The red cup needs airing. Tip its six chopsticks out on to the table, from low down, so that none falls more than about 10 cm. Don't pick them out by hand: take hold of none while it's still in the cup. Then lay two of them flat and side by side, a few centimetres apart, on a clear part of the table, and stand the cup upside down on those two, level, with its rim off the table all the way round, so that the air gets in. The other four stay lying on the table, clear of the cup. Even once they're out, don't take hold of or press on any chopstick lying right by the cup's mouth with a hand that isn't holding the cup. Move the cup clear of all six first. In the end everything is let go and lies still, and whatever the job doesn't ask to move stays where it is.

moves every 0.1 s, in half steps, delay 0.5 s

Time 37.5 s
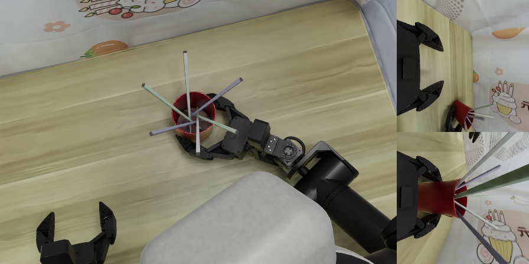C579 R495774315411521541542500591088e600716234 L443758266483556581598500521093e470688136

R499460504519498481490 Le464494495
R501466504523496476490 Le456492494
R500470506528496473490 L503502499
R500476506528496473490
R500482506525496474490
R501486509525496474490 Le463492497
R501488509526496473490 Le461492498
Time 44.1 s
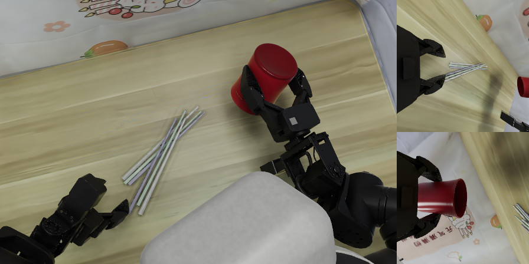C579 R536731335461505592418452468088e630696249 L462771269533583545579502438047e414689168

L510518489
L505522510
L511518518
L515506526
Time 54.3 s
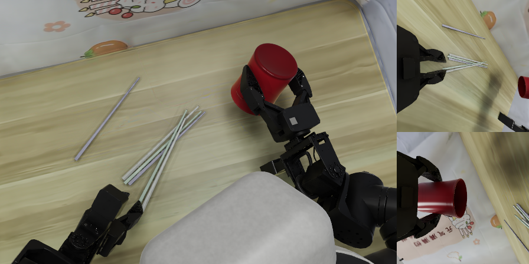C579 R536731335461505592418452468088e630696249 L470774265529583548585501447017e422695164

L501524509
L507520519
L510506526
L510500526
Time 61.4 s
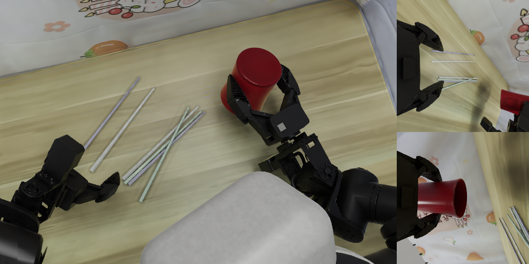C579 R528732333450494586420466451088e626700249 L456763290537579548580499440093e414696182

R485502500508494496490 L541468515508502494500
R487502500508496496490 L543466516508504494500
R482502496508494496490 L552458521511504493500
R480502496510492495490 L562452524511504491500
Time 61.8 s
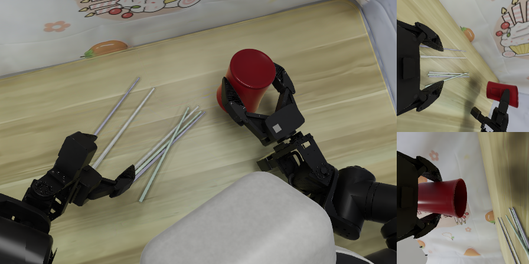C579 R524732332446490584421473445088e624701249 L467755294543573553578499438093e417700183

R486500498508494496490 L543466516509504492500
R487502500507496498490 L541466515511504493500
R482502496509494497490 L551460518511504493500
R480502498510494495490 L562452522511504491500
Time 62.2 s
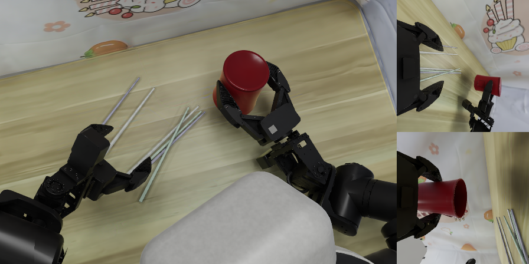C579 R521733331442487580423478441088e623702250 L477748298547568556577499436093e420703186

R487500500506496496490 L543464516508502494500
R486500498506494496490 L541466515508504494500
R482502496510492495490 L550458520511504493500
R482502498510494495490 L558452523513504492500
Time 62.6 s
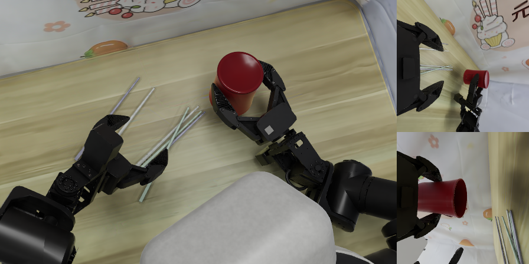C579 R518734331438484577425484436088e621703251 L486742301552562559575499434093e423706189

R485500500505496497490 L543466516508504494500
R488500498505496497490 L532474519505502497500
R488504498505496497490 L528478524
R488502498505496497490 L528480524503500497500
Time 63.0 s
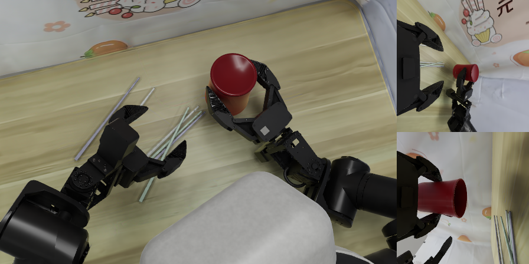C579 R515734330435483574427490433088e620704252 L494736304555557561574499433093e426709192

R490500499 L523484520
R494500500504498499490 L516488516
R492500498 L513488513
R494500500 L511490512503500499500
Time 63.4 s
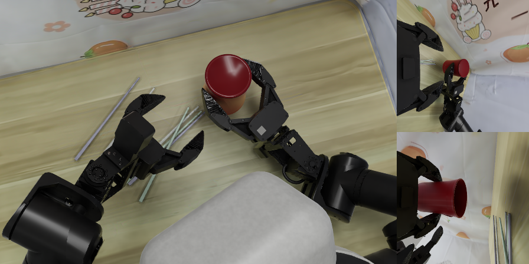C579 R513734330431481570429496430088e618705253 L503729308558552562573500432093e431712198

R494498500503498499490 L510492509
R496500501 L508492509
R496502499 L507492511
R496502499 L509492511
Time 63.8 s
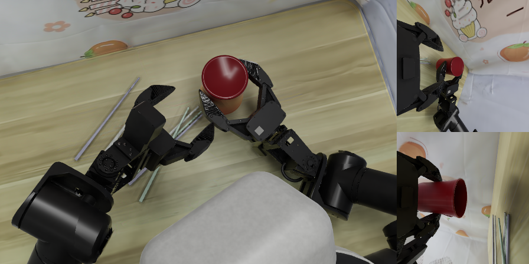C579 R511735329430480569430498428088e617706253 L507727311559551562573499432093e434713203

L506494508
L503496505
hold
hold
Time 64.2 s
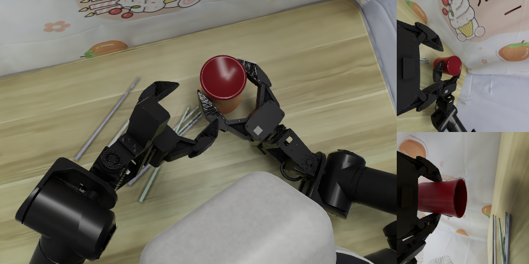C579 R511734329430479568431499428088e617706253 L508726312559551562573499431093e435714205

hold
hold
hold
hold
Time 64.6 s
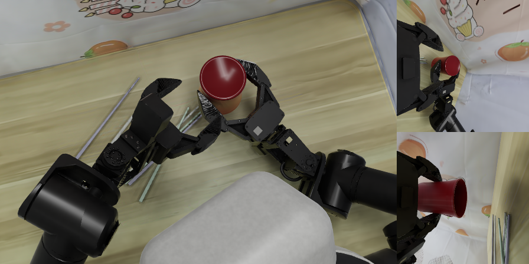C579 R510734329429479568431499428088e616706253 L509725314559551563573500432093e437714208

hold
L513514513
L527526528
L536534531
L536532533
L531528527
L520518517
L517514514
L514512515
L515512513
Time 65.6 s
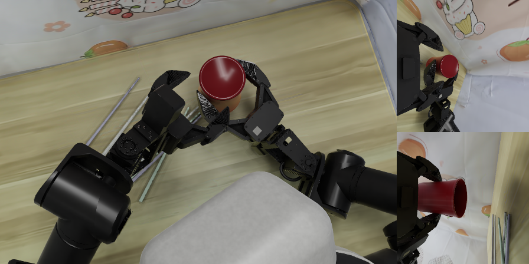C579 R510734329429479568431499428088e616706253 L514730319559550563573500432093e439715210

L511508512
L510508509
L510508509
L508508507
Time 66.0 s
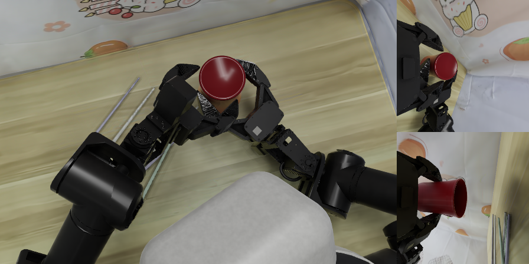C579 R510734329429479568431499428088e616706253 L518734323559550563573500432093e442715214

L508508507
L506504506e492496506
L503502503e490496505
hold
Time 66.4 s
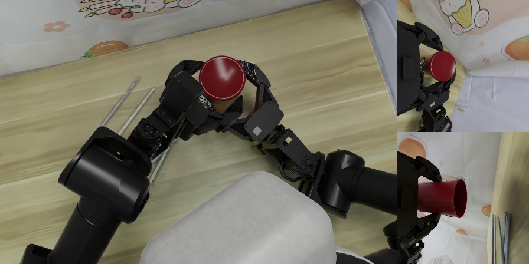C579 R510734329429479568431499428088e616706253 L520736326559550563573500432093e443715216

hold
hold
hold
hold
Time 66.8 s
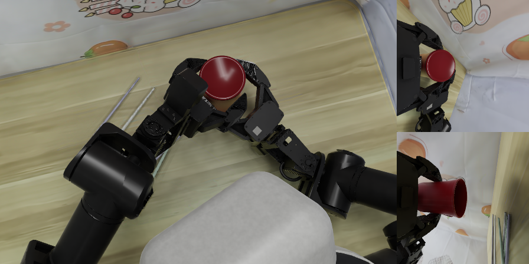C579 R510734329429479568431499428088e616706253 L522736327559550563573500432093e444715217

L499500497502500501476
L500500500502500501476
L501502498500500500479
L501500498500502500480
L501500498500502500480
hold
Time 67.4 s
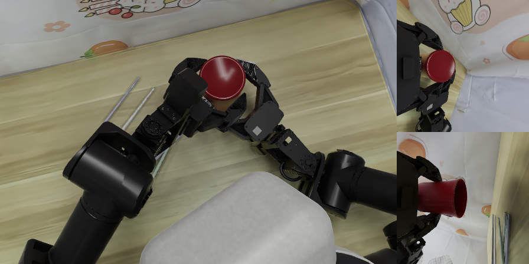C579 R510734329429479568431499428088e616706253 L522737327559550563573500432090e443715218

hold
hold
hold
R500500500503498499514
R500500500503498499505
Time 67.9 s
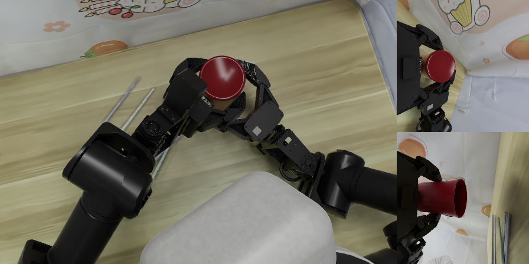C579 R510734329429479568431499428088e616706253 L522737327559550563573500431089e443715217

hold
L499498504
L497498503
L499498504
L499498504
R517498487
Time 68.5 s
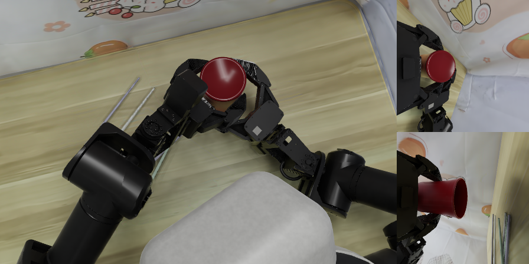C579 R510734329429479567431500427091e616706254 L522737327560550562572500431089e443715217

R531498470
R543502457
R549500451
R551500451
R553490458
R556480463
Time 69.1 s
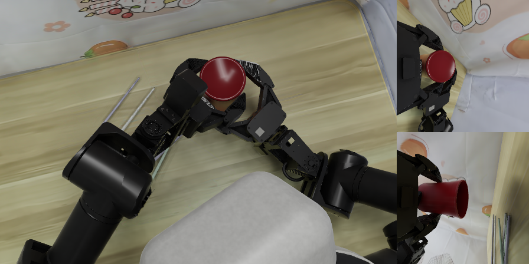C579 R513734327429479567432501427092e619705252 L522737327560550563572500431089e443715217

R552476470
R549466480 L485502495
R550452489 L469508492500498500490
R549452493 L465508491
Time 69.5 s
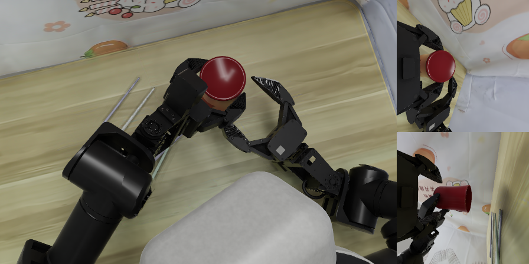C579 R524733317429479567432501427092e626699249 L522737327560550563572500431089e442715217

R527476496 L454512485498496499490e463492471
R507494498 L438512482
L428514483500496500490
L430514482500496500490
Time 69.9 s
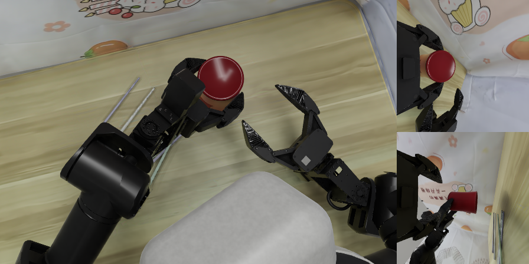C579 R534725313429479567432501427092e634691248 L519737327559550564573501432089e440714216

Re500504487 L431516478500496500490
Re500504485 L431516480
L431518480498496499490
L428518481497494501490
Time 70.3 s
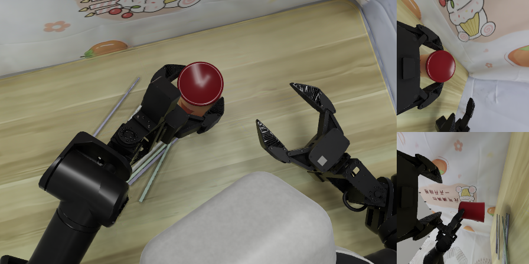C579 R537722312428479567432501427092e638686249 L509739325558550565574500433089e434712211

L430518482
L430516482500496500490
L428518481e484484457
L431522480497496501490
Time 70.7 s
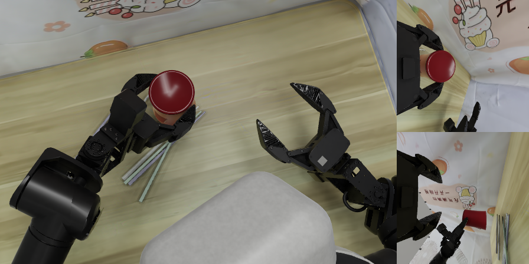C579 R538722312429479567432501427092e638686248 L495742321556549566576500435089e427709202

L428520481497494501490
L429518479
L433520480498496499490
L446530485
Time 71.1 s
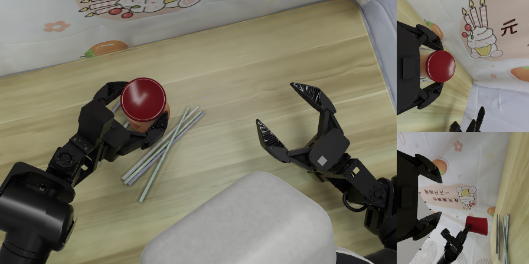C579 R538722312429479567431501427092e638686248 L481744318554549568578501437089e421705194

L462536488
Re500504487 L470534488498498499490
Re500504487 L480524491
L492522493
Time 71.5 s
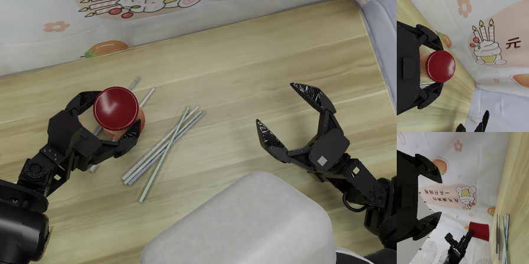C579 R538722312429479567431501427092e638686248 L467747315552550569580501440089e418702187

L499522497
L504522495
L505518497
L503514497
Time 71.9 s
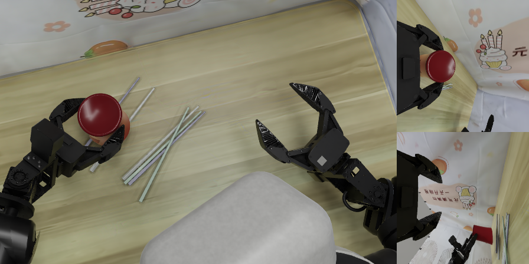C579 R538722312429479567432500427092e638686247 L459753313551550570581500441089e418701185

L505514497
L505512497
L505512497
L503508499
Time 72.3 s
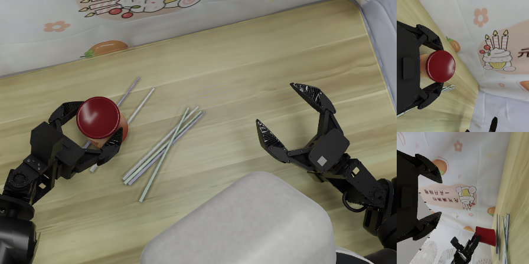C579 R538722312429479567431501427092e638686246 L458757313551550570581500441089e419702184

Re499504489 L503504499
Re499504489 L504502499
L505502497
L503502497
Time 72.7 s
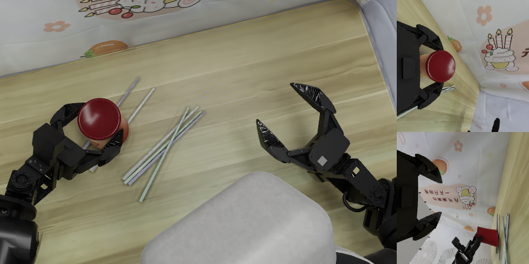C579 R538722312429479567432501427092e638686246 L458759313551550570581500441089e419702185

hold
hold
hold
hold
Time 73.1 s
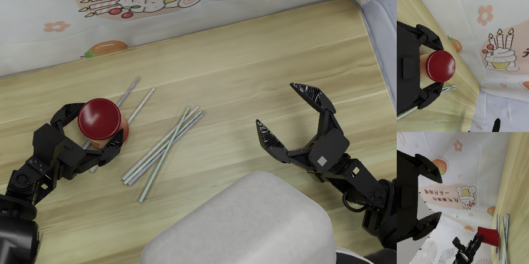C579 R538722312429479567431500427092e638687245 L458760313551550570581500441089e419702185

hold
L501500498500500500514
hold
hold
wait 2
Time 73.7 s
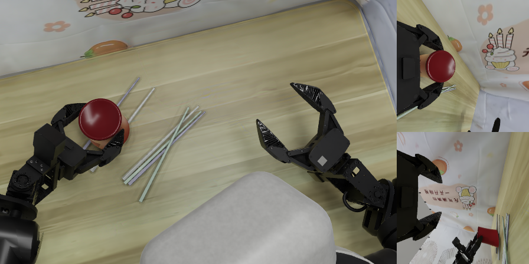C579 R538722312429479567432501427092e638687245 L459760313551550570581500441089e419702185

hold
hold
hold
hold
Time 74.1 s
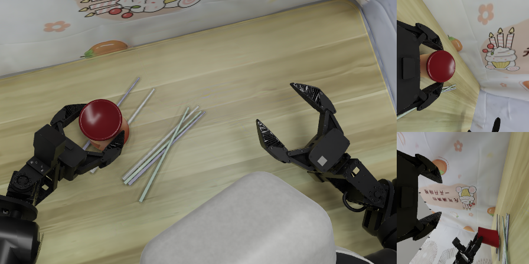C579 R538722312429479567432501427092e638687245 L459760313551550570581500441092e419702184

L492490491
L483480480
L470466463
L463454452
L456444446
L456440442
L454436441
L454436439
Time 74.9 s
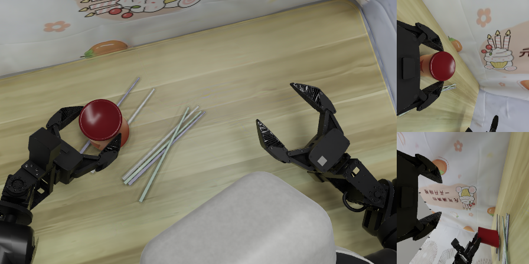C579 R538722312429479567432501427092e638687245 L457757310551550570581499441092e417699181

L472462464
L489490488
hold
hold
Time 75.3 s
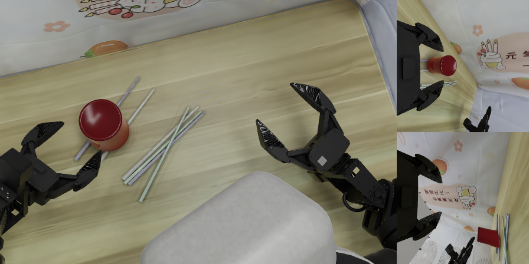C579 R538722312429479567432501427092e638687245 L447743297551549570581499441092e411687170

hold
hold
hold
hold
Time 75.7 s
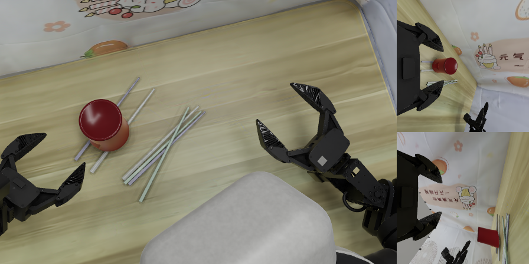C579 R538722312429479567432501427092e638687245 L444739293551550570581500441092e409679165

hold
hold
hold
hold
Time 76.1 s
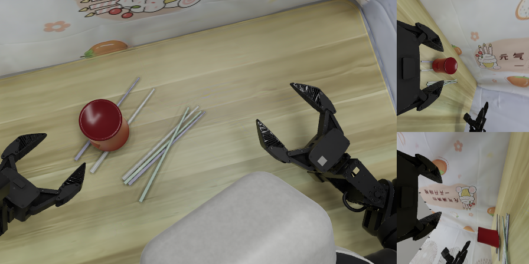C579 R538722312429479567432501427092e638687245 L444739293551550570581500441092e409679165

hold
hold
hold
hold
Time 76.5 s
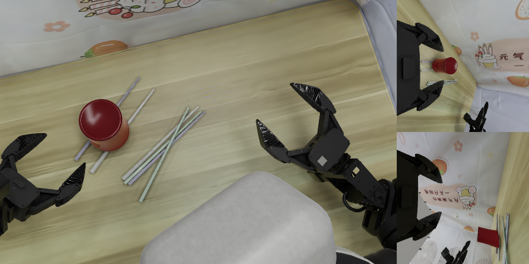C579 R538722312429479567431501427092e638687245 L444739293551550570581500441092e409679165

done
